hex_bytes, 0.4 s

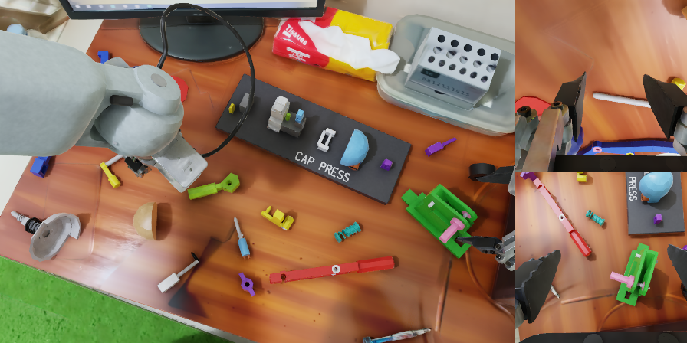R 268 594 141, -45 87 20, 43 2 90, 83. L -168 779 276, -13 98 17, -70 3 -71, 47. Camera 842, 0 95 31, 100 0 0

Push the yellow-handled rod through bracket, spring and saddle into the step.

80080080080080080017A78AA118697F760B8F97C3
